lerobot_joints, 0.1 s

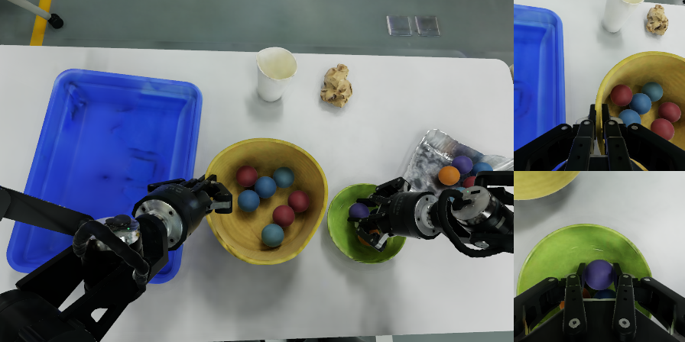R joints 52 -8 -16 68 74 -21 10, 297 -56 29, 21 33 -92, 87 -49 2, 39. L joints -5 39 -48 -104 -80 24 -21, 321 229 142, 54 -31 -78, -17 -95 26, 9. Camera 158 198 714, 30 -8 -95, -1 -100 8
{"right_j1.pos": 51.7, "right_j2.pos": -7.6, "right_j3.pos": -16.4, "right_j4.pos": 67.8, "right_j5.pos": 73.6, "right_j6.pos": -21.4, "right_j7.pos": 10.1, "right_grip.pos": 44, "left_j1.pos": -5.4, "left_j2.pos": 38.6, "left_j3.pos": -47.6, "left_j4.pos": -104.1, "left_j5.pos": -79.8, "left_j6.pos": 24.1, "left_j7.pos": -21.4, "left_grip.pos": 10}

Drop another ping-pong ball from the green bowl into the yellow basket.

{"right_j1.pos": 51.9, "right_j2.pos": -8.0, "right_j3.pos": -16.4, "right_j4.pos": 68.4, "right_j5.pos": 73.7, "right_j6.pos": -21.5, "right_j7.pos": 10.3, "right_grip.pos": 40, "left_j1.pos": -5.4, "left_j2.pos": 38.6, "left_j3.pos": -47.6, "left_j4.pos": -104.1, "left_j5.pos": -79.8, "left_j6.pos": 24.1, "left_j7.pos": -21.4, "left_grip.pos": 0}
